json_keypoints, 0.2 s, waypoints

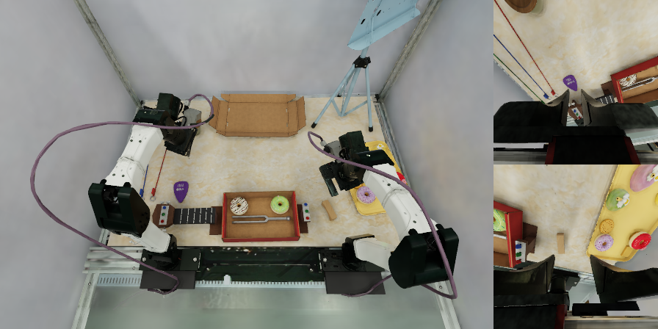R 219 -282 131, 31 3 -95, 36 -93 9, 75. L 330 256 189, 34 -15 -93, -42 -91 0, 24. Camera -162 0 960, 50 4 -87, 1 -100 -4
{"right": {"points": [181.3, -285.5, 245.0, 201.7, -237.7, 126.9, 235.8, -325.5, 135.2]}, "left": {"points": [289.3, 273.9, 300.1, 320.5, 235.7, 188.5, 338.7, 275.6, 188.5]}}

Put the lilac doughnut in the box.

{"right": {"points": [186.6, -324.8, 245.6, 199.7, -266.4, 131.1, 248.9, -348.6, 135.0]}, "left": {"points": [289.3, 274.2, 299.9, 320.5, 235.9, 188.4, 338.8, 275.8, 188.4]}}
